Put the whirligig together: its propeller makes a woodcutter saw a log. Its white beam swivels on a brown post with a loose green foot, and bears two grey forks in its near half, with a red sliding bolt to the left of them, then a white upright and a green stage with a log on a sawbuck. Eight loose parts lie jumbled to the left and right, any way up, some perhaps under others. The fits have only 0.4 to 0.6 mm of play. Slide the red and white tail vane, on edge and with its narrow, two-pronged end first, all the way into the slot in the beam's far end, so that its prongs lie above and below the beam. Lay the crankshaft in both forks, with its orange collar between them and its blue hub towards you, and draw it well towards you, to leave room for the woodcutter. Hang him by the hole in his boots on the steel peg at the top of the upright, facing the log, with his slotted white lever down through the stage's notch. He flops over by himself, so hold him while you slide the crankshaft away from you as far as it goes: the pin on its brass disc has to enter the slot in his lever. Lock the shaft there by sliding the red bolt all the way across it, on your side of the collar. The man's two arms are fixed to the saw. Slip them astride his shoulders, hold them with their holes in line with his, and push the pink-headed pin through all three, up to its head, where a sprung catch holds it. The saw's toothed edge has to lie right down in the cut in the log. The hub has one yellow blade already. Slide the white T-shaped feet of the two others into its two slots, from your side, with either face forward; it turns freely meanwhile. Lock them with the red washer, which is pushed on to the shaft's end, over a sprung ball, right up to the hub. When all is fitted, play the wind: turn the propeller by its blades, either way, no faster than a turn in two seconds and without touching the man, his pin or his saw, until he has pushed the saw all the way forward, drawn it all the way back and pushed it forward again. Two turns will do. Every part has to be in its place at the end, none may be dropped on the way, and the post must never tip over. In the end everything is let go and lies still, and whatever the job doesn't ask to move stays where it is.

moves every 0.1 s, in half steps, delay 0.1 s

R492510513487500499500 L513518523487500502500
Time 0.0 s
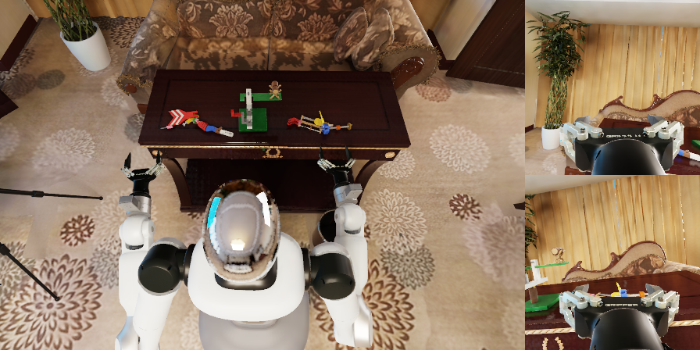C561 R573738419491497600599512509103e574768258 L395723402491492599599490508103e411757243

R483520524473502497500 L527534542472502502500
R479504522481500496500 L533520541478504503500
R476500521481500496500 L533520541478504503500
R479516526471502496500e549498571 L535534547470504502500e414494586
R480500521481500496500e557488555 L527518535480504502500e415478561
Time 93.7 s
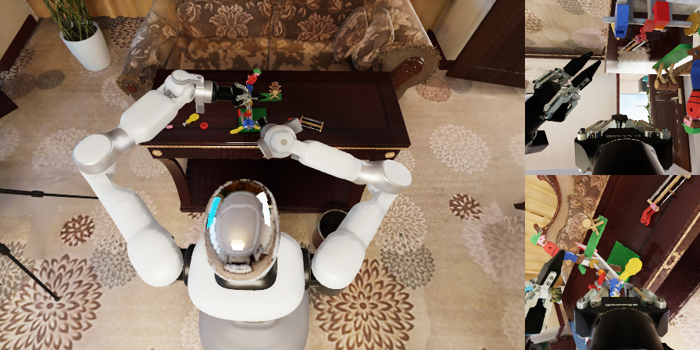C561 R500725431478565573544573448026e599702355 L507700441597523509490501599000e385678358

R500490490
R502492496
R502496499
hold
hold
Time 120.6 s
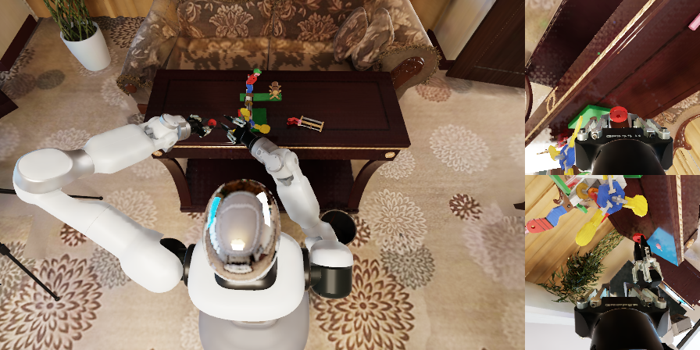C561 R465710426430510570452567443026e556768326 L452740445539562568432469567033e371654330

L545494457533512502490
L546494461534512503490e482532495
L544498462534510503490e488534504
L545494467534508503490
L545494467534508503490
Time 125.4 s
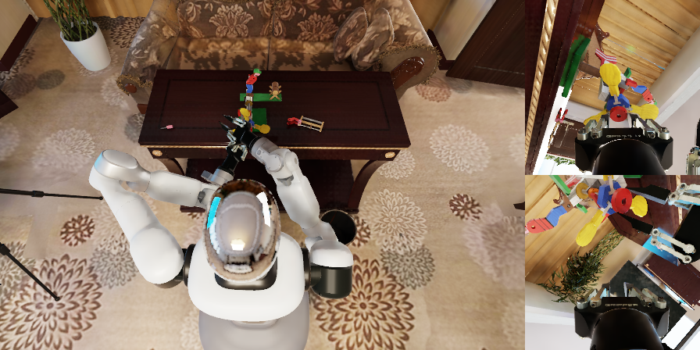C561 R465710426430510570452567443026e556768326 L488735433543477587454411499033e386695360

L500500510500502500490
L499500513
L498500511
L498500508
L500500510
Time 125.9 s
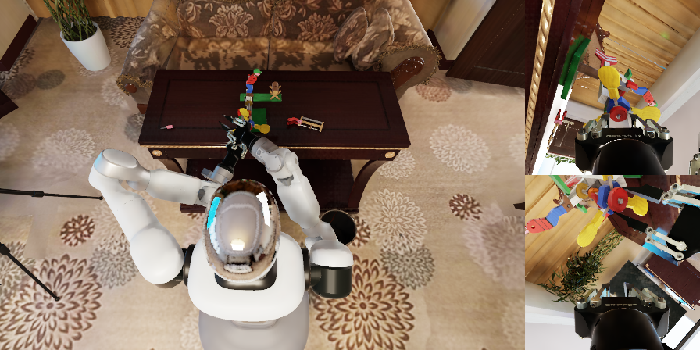C561 R465710426430510570452567443026e556768326 L488735436544477587454411499033e386694360

L498500511
L500500507
hold
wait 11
L497500502500502500514
L497500502500502500512
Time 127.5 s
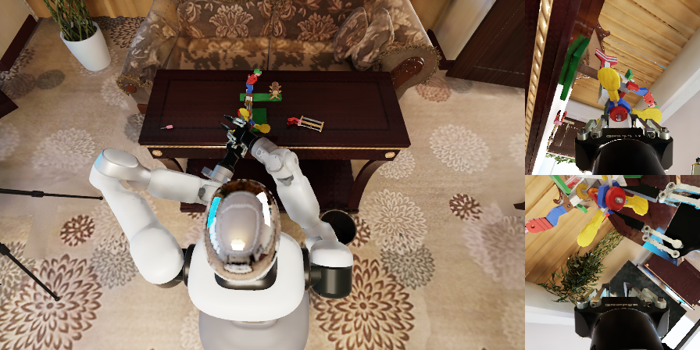C561 R465710426430510570452567443026e556768326 L489735437545477586454411500033e387694360

L497500502501500502510
L502502496
L502502496
L502502496
hold
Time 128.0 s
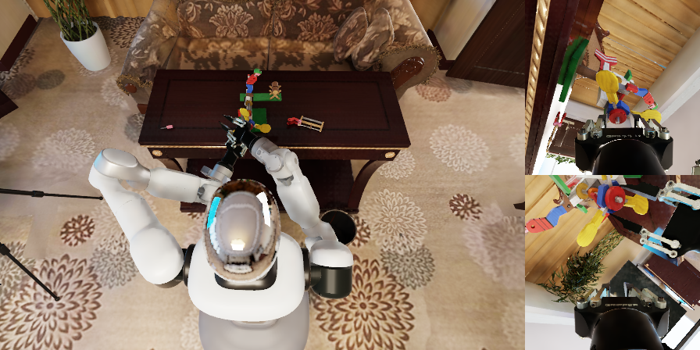C561 R465710426430510570452567443026e557768327 L488735438544477586455411499041e386694360

R501502502511504488500 L491504477
R503504505523506474500 L482510459
R499502503527504469500 L473516450
R499502503527504469500 L474516452
R499502503527504469500 L484510470
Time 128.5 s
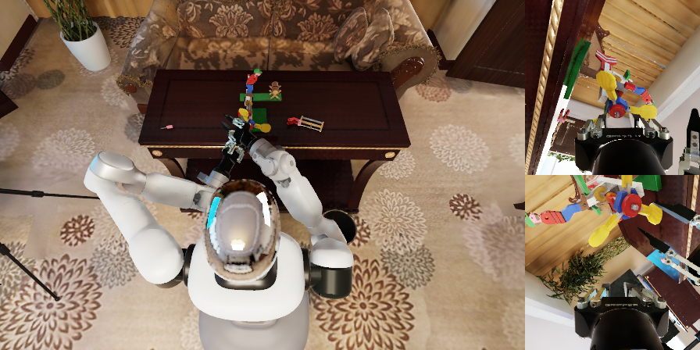C561 R467711428435511576465584458026e564765330 L484737429545476586455411499041e383695357

R499504503525504469500 L495504489
R499504503523504467500e541470528
R498502501523502467500
R497504502523502467500
R498504504523504467500
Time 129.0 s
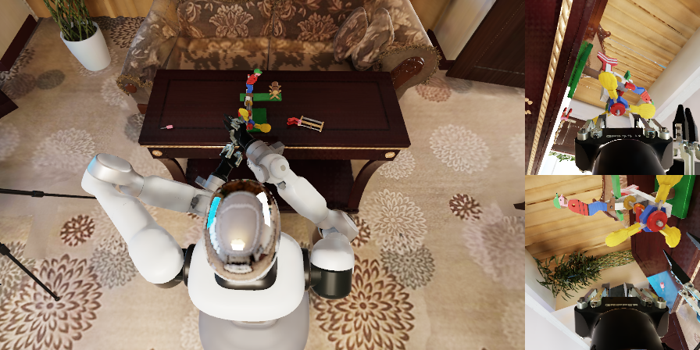C561 R468712430442512581490597479026e573758335 L483738428545477586455411500041e382695356

R498506504523504467500
R499506503522504465500e510484515
R501508504521504464500e503486515
R498506504521504466500
R502506503519502465500
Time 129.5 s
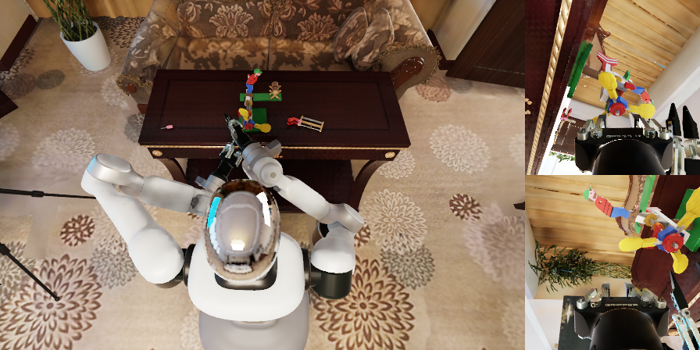C561 R469713431449511585517599497026e577753340 L483738428545477586455411500041e382695356

R507510500517500464500
R513506501518498463500
R513506498518496463500
R516504499517496464500e529474507
R516504499517496464500e527476503
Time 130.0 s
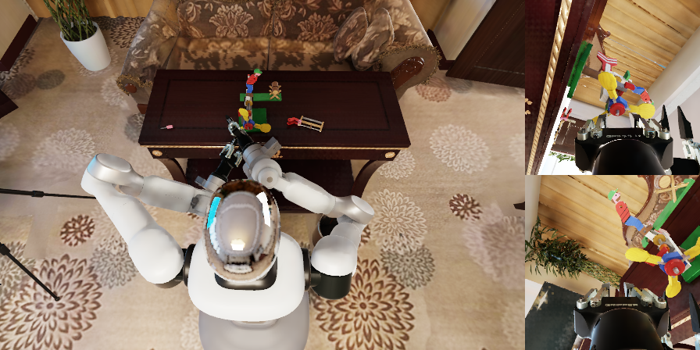C561 R472715432452514587547587512026e584745344 L483738428545477586455411500041e382695356

R516504499517496464500
R516506499518496463500
R518506498517494461500
R519508496516492463500
R525504497517492464500
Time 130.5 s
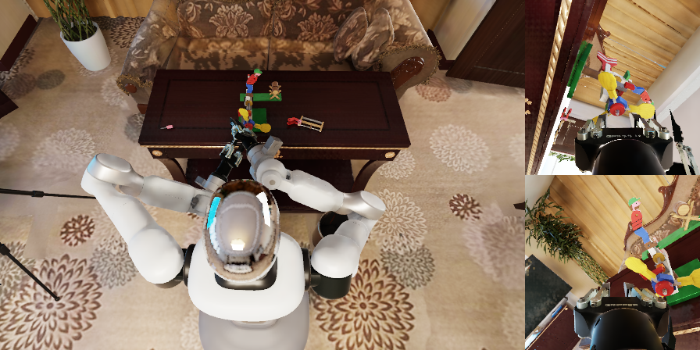C561 R477717432453517587573562528026e593736344 L483738428545477586455411499041e382695356

R524504496517490464500
R524506496516490463500
R524504496516490463500e533472487
R524504496515490465500e533476485
R525504497516490467500
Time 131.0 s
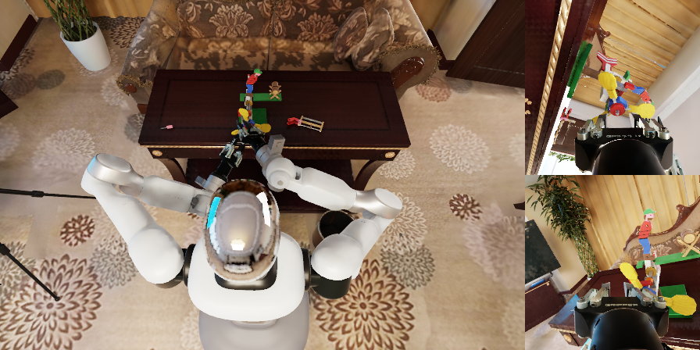C561 R483718431452520585586531541026e603727342 L483738428545477586455411499041e382695356

R527506496517488464500
R525508495517488464500
R528506495517488464500
R527508494515486465500
R530506494516486467500
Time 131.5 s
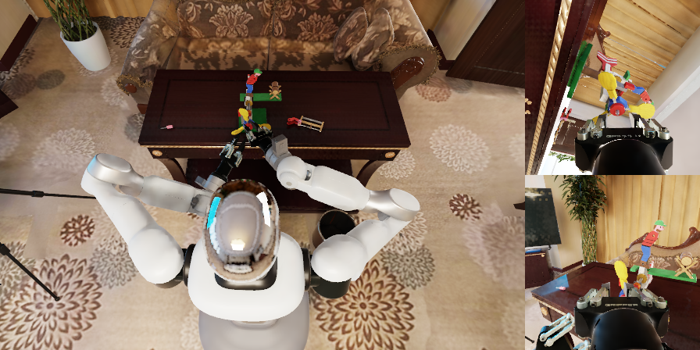C561 R489720430449523583585500552026e611719338 L483738428545477586455411499041e382695356

R531506496516486467500
R530508494516486467500
R531508496518484466500
R518506495510490479500
R519506499508494483500
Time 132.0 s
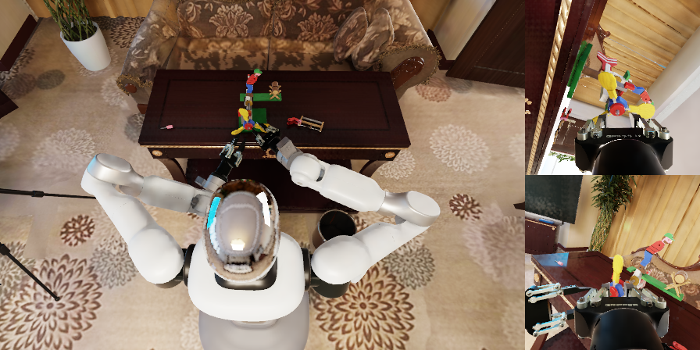C561 R495721429445526580573469560026e619710331 L483738428545477586455411499041e382695356

R517506496509490482500
R522506497511490480500
R514504500506496488500
R510504500505496489500e508474494
R511504498508494487500e509470492
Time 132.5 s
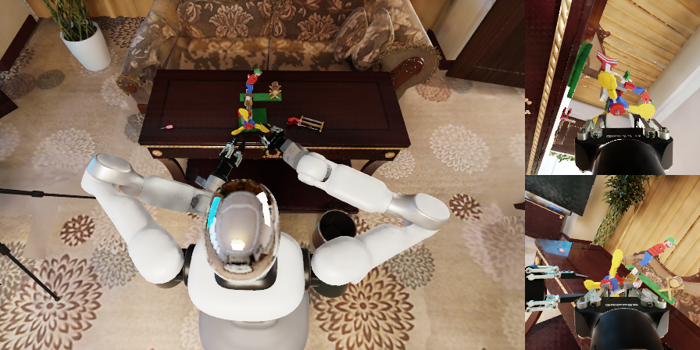C561 R499723428444528578564456562026e622705327 L483738428545477586455411499041e382695356

R517502500510492486500
R516504499509492484500
R513502501505496489500
R506502501
R501502502
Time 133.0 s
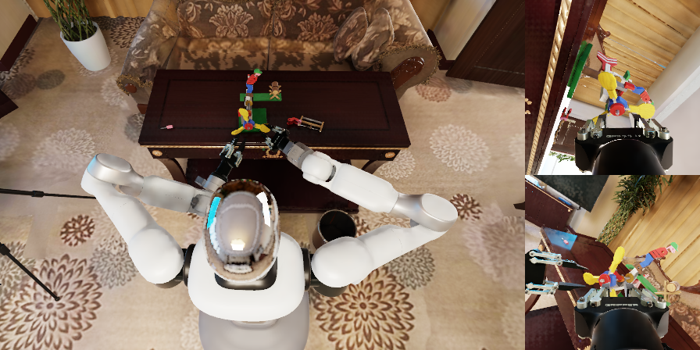C561 R502723427442529576556446563026e624700324 L483738428545477586455411499042e382695356

hold
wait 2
R512504496508492487500
R524506496516484474500
R537508497518482470500
R537506497520482472500
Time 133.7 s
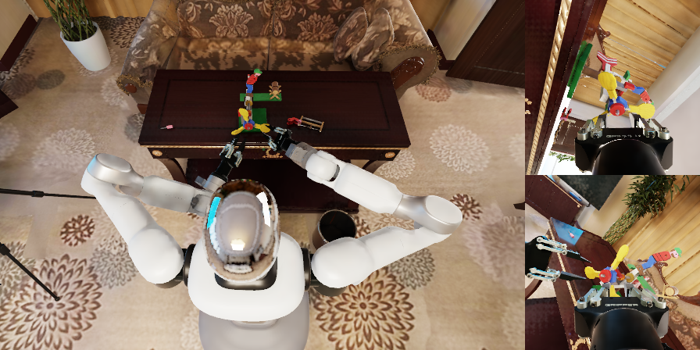C561 R505724426440531573540432562026e626698320 L483738428545477586455411499042e382695356

R537508497520482472500
R535508495518482473500
R535508495518480473500
R537508497521480474500
R539508497521480474500
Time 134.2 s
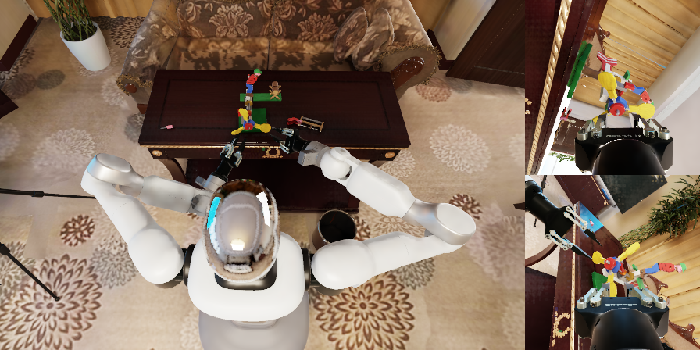C561 R513726424435534568510415552026e629694312 L483738428545477586455411499042e382695356

R538510496519480475500
R537506497522480475500
R537508497522480475500
R535508495521480478500
R537508497521478478500
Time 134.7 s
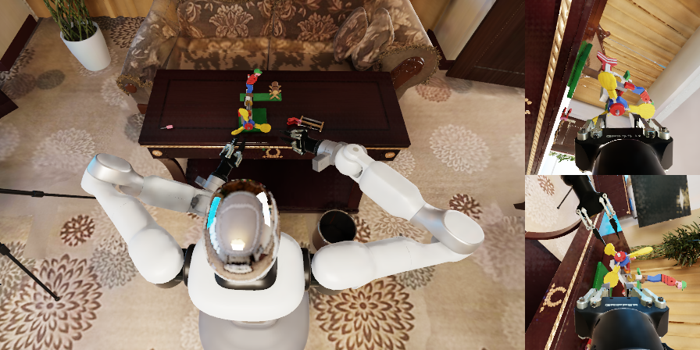C561 R520728422430537562483408536026e630693307 L483738428545477586455411499042e382695356

R537508497521478478500
R538506498523480477500
R536506499524478479500
R534506501522478480500
R538508503522478480500
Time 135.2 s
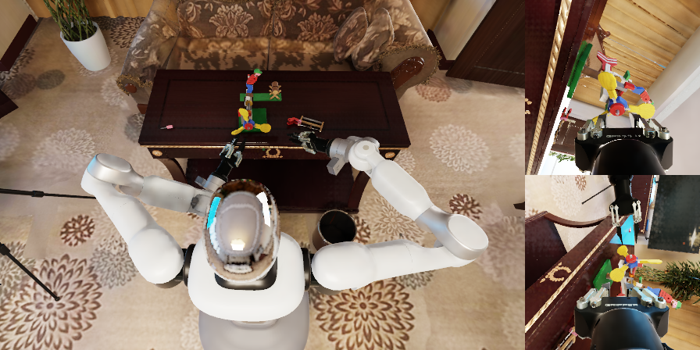C561 R529731421426539555459409510026e631692303 L483738428545477586455411499042e382695356

R536506502525478480500
R537504504524478481500
R536506502524478481500
R537508504525478483500
R534508501525476483500
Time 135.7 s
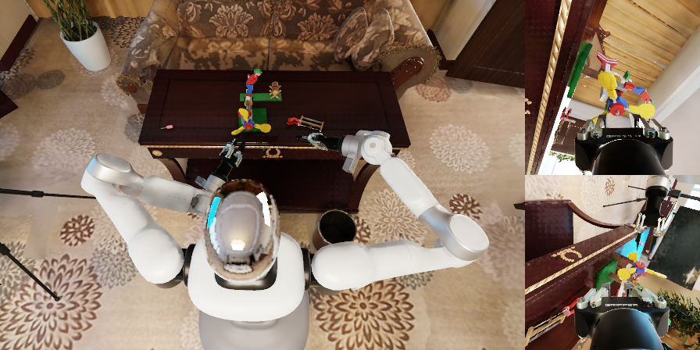C561 R538733421423542548444420479026e631692303 L483738428545477586455411499042e382695356

R534508501525476483500
R533506502524476486500
R533508506524476486500
R534510511523478484500
R535506515526478485500
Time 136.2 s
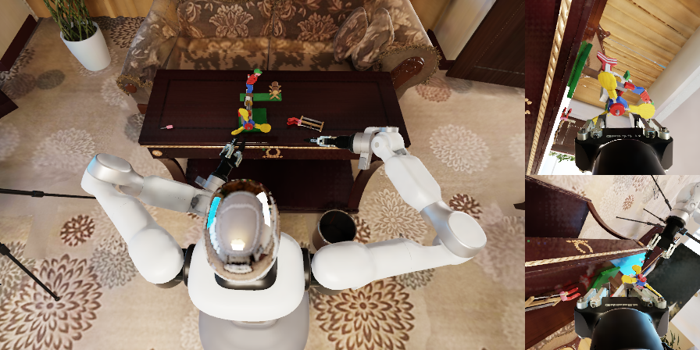C561 R546736420419544539441437449026e631693305 L483738428545477586455411499042e382695356

R532504515527476486500
R535506515526476485500
R535508515526476485500
R534506521525476487500
R534510525525476487500
